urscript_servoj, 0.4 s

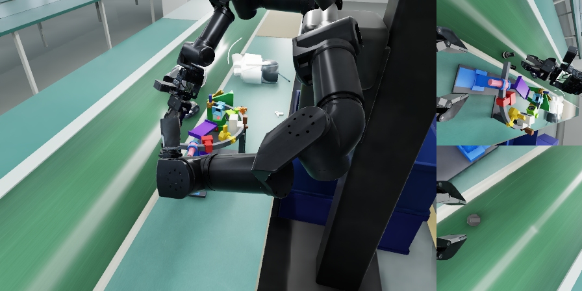R joints 90 -163 -53 -80 -105 22 -8, 514 -1 124, 31 39 -86, 78 -62 0, 47. L joints 25 75 -3 -105 42 -1 -49, 359 301 201, 26 -79 -55, -94 -33 3, 64. Camera 52 989 788, 21 -79 -57, -97 -26 0
servoj([1.5658, -2.8404, -0.9172, -1.3923, -1.8311, 0.3771, -0.1453]) # right
rq_move(142) # right
servoj([0.4413, 1.3159, -0.0439, -1.8244, 0.7313, -0.0213, -0.8617]) # left
rq_move(103) # left

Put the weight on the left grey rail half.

servoj([1.6140, -2.8625, -0.9483, -1.3256, -1.7938, 0.3945, -0.1230]) # right
rq_move(140) # right
